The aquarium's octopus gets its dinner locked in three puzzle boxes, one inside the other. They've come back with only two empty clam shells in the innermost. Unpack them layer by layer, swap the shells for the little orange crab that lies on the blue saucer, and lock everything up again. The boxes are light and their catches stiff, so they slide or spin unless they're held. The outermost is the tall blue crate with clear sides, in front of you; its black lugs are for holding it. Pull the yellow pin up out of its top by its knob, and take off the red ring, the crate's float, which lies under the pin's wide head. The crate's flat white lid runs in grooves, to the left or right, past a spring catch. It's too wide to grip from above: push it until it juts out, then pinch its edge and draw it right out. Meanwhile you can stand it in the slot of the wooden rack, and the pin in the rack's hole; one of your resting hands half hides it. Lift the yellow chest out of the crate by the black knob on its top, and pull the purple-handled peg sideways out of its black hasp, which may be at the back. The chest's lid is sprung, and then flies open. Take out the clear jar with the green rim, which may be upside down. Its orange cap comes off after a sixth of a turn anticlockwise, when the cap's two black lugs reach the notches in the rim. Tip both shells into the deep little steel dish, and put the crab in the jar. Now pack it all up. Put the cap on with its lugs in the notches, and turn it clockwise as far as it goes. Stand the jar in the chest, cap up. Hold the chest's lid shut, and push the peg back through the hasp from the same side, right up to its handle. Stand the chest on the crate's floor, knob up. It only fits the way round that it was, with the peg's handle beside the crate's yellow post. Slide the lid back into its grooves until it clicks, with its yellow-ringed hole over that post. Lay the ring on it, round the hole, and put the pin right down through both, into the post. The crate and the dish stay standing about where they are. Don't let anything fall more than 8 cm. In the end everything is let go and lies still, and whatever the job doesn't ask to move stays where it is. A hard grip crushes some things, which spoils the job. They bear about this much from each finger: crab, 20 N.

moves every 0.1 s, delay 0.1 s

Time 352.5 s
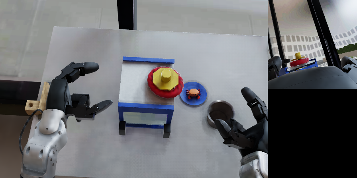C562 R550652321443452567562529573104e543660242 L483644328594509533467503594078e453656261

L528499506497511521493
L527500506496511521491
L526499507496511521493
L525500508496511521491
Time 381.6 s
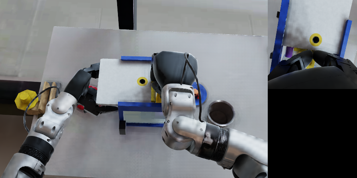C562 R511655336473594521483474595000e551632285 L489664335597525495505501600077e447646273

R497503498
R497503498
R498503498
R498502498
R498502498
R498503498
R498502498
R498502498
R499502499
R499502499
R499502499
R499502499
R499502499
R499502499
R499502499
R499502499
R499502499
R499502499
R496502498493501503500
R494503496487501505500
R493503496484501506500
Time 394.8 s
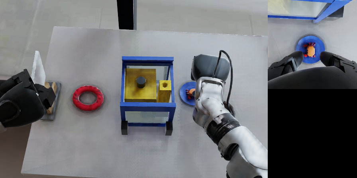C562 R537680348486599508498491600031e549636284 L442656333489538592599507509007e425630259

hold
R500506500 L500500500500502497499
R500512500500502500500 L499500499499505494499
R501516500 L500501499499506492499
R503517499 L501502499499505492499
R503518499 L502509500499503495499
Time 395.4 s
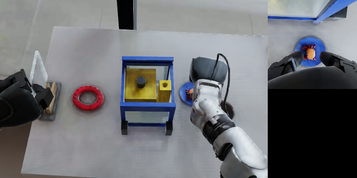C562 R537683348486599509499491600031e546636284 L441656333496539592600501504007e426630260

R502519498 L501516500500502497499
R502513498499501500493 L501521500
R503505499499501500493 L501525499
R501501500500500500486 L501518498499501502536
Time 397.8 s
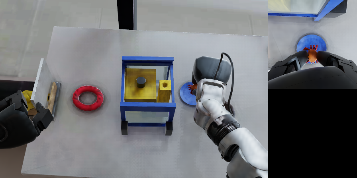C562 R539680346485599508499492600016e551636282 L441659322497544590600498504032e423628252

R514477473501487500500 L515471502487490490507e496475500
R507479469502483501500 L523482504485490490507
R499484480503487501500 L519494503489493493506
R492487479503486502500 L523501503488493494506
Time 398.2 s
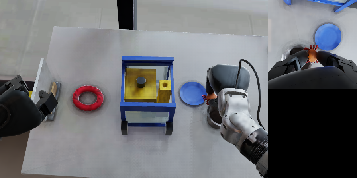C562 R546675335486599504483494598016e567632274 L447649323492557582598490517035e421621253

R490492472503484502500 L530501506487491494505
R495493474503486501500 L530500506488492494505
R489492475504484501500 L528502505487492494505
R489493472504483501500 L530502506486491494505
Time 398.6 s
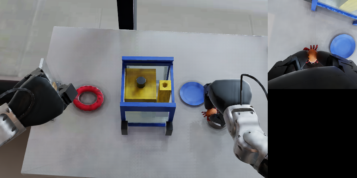C562 R544675326484599500469495595016e573630267 L456649325488567574595487527035e423624257

R491494472504484501500 L529501506487492494505
R486495472504484501500 L530501506487492494506
R484497471504483501500 L531501507486490494505
R486498474503485500500 L529500507487491495505
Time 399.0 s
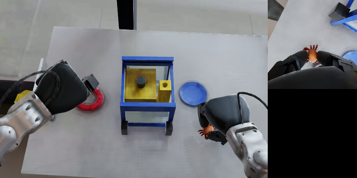C562 R541675314483598498452493587016e577628261 L467649328487578561591485538036e427629264

R482504477503486500500 L526501507487491495505
R477509478503487500500 L528501508487490495505
R478511479503489500500 L528501508488491495505
R480510483503491500500 L529500508487490494506
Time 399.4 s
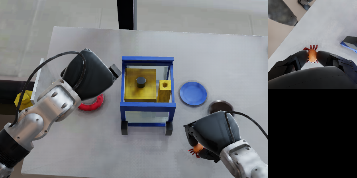C562 R534678305482598496438492578016e578629258 L479649331487587547586486549037e435633274

R482510486502493499500 L531500509486489494505
R486508490502494499500 L527500508488491495505
R493509494502497499500 L522501508489492496506
R498510498 L520501507490493496505
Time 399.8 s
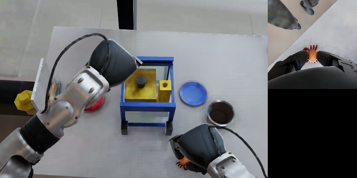C562 R527683299483598495430492571015e576633258 L491650334489595531578489561038e446634282

R501510500 L521499505491494496505
R502508501 L516499505493495497505
R501505501 L512498504495496498505
R500502501 L510498503497497498505
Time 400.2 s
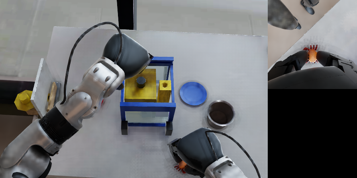C562 R528686299483598495431492572015e575635258 L496650336491597521574492566038e453634285

L510498502497498498505
L511497502497498498505
L511497502497498499505
L510497502498498499500
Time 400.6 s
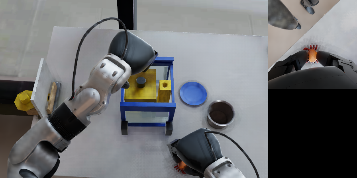C562 R527686299483598495431492572015e575635258 L499650337493598517572494570039e456633286

R501498502 L510497502498499499500
R500498502 L507497501
L504497500
L503497499
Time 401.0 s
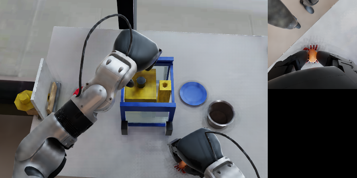C562 R528686299483599496431491572015e575635257 L501650337493599514570495571039e459632287

L503497499
L503496499
L503496499
L503497500
L502498500
L502499500
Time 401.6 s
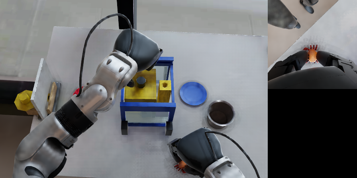C562 R528686299483599497431491572015e575635257 L502650337493599514570495571039e459632287

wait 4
R500506499500499500500 L500505500499500503500
R500512499 L500510500498500506500
R501511500500499500524 L500515500498500506500
R502507499499499499524 L499518501499500505500
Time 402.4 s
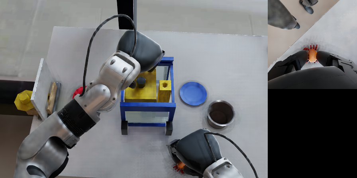C562 R527688299483598497430490571017e574636257 L503652337489599512571499570039e460632288

R502502499500500499516 L499518501500499503500
R501501500500500500511 L498520501
R501501500500500500508 L498513501500500501460
R501501500500500500507 L498507501500500501460
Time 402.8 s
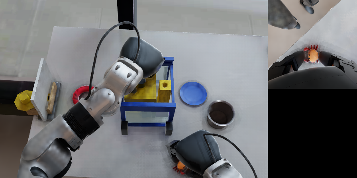C562 R527689299483598496430490571026e574636257 L503657337487599511571501571034e461634287

R502501500500500499506 L499503500500500501474
R501501500500500500505 L499502500500500501485
R501501500500500500505 L499502500500500501485
R501500501500500500505 L499502500500500501485
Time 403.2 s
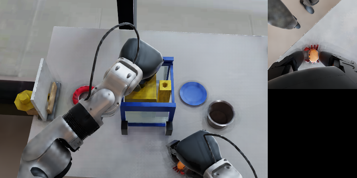C562 R527689299483598496430490571028e574636257 L502658337487599511571501571020e461634287

R500486500499501500505 L499502500
R499472500499502501500 L499502500
R494463500496508506505 L499502500
R489464500494512510505 L499502500
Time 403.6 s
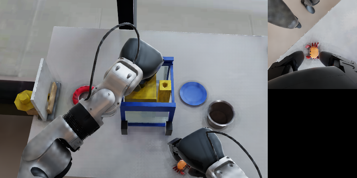C562 R528684299483598496431491572029e576634257 L502658337487598512571501570020e461634287

R488472499492516512505 L499502500
R489480498491517512505
R489487498491518512505 L499488499
R489492499491518512505 L499474499
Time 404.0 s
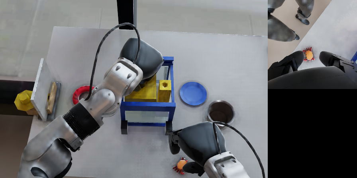C562 R524675298469595491447491584029e575635257 L502658337486598512571501570020e461633287

R490498499491518512505 L500462499
R491502498491518512505 L502453501501499497490
R492505498492517511505 L502451501502499496490
R492507499492516511505 L501452500501500497490
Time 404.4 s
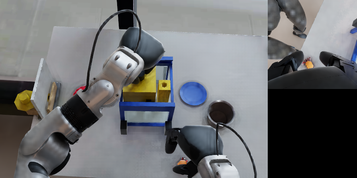C562 R519675298452587489470495595030e571642255 L502646337484598511570504571019e461627289

R493506500494513509505 L501454500501500497490
R495506500495511507505 L501456500501501497490
R498504500497507503505 L500460499500500497490
R500502499498503501505 L499463497
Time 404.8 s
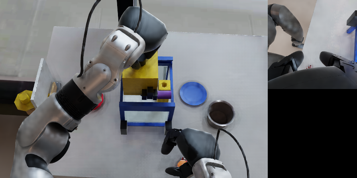C562 R517676297443582491482499598030e567647254 L502634337484598511571503571019e461621291

R500501499499501500505 L492472488500499497490
R499500499499500501505 L485479479501498497490
R499500499499500501505 L481482470502497497490
R498500499500500501505 L481483467502497497490
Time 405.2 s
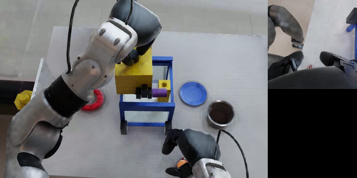C562 R518677298443582491484500599031e567647254 L498627332484598509569505572019e458618291

L479483466503497497490
L485486475503498497490
L485487474503498497490
L482489472502497497490
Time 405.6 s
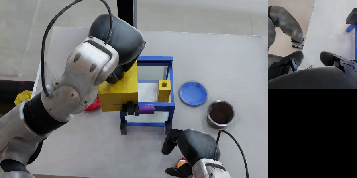C562 R517677297442581491485500599031e567647253 L491624322483598509566505575019e450620288

L476490467503496497490
L485491478503498497490
L487500480503498497490e481498489
L485511479502497498490e478501485
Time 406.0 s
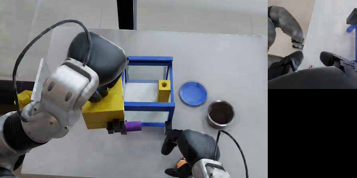C562 R517677297442581491484500599031e567648253 L484623312484598509564503577019e443621285

L487513481501497499490
L496521487
L497527494502498498490
L496533496502497498490
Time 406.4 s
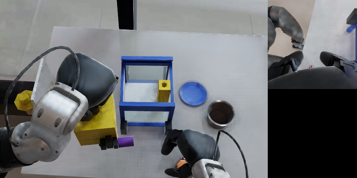C562 R517677297442581491484500599031e567648253 L481630306484598508562504578019e438624280

L498532500503497499490
L499533502504498499490
L500535503504498499490
L500525502503499499490
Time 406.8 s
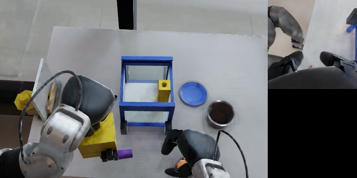C562 R517677297442581491484500599031e567648253 L480646305485599506559504580019e436633274

L501524503504499499490
L500526504504498499490
L500528503
L500521503503499500490
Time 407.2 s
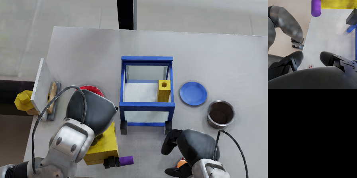C562 R517677297442581491484500599031e567648253 L480655305485599507558503581019e436639270

L500517503
L500513502
L500508502
L501505502
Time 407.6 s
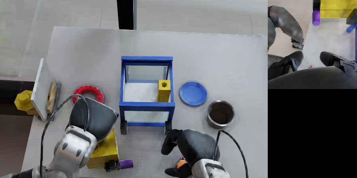C562 R517677297442581491484500599031e566648253 L480663305484598508558503581019e436642267

Re497503497 L501505502
Re497503496 L500505501
L500505501
R502500502 L500505501
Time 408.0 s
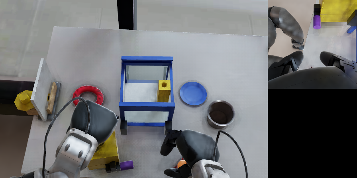C562 R517677297442581491484500599031e566648252 L480666305484598508558503581019e436643266

L500505502
L500502502
hold
L501498501
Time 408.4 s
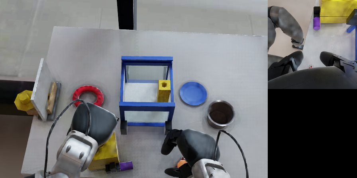C562 R517677297442581491484500599031e566648252 L480668305484598508558503581019e436644265

L501498500
L501498500
L501498500
L500498501
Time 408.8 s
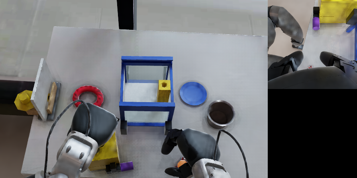C562 R517677297442581491484500599031e566648253 L480668305484598509558502581019e436644264

L500498501
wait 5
Re507491510
Re512481520
R498503495496499501500e514474526
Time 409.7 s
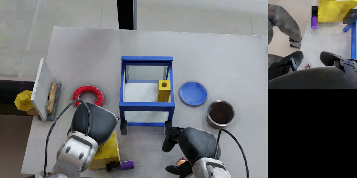C562 R518676299443582494484497599031e567646255 L480667305485598509558501581019e436644264

R498503493496500501500
R500502496
R502499501
R505498504502500498500
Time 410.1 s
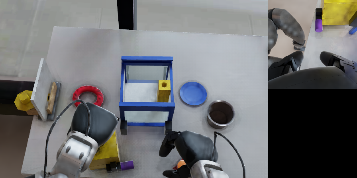C562 R516677296441580489484502599031e569643259 L480667305485598509558501581019e436644264

R503498503
R501498502
hold
hold
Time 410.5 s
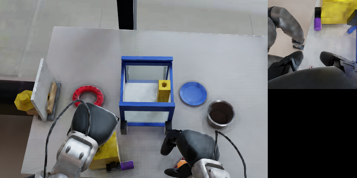C562 R517677297442581490484501599031e570641260 L480667305485598509558501581019e436644264

hold
hold
hold
R490504494 L500504500
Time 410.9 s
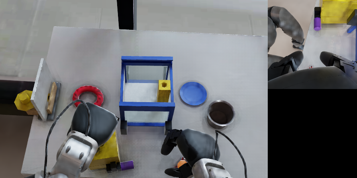C562 R517677297442581490484500599031e569642260 L480667305485598509558501581019e436644264

R479508489 L500508501499500502490
R472509492 L500510501499500503490
R477507500 L500511500499500504490
R482507504501501497500 L501509499500500503490
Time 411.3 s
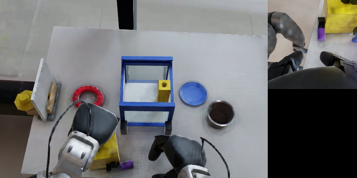C562 R508679295440580489483501599031e563647262 L480669306483598509557503582019e437645265

R488506504501501497500 L501507499
R489504504 L500505499
R491503504 L500504499
R492502504 L500504499
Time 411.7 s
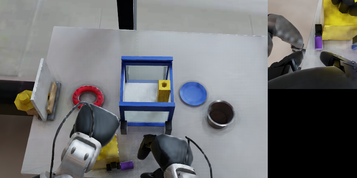C562 R503680296442581489483501599031e558649264 L480670306482598510557503582019e437645265

R494502503 L500504498
R493501503 L499504498
R492501503 L500503498
R493501504 L500503498
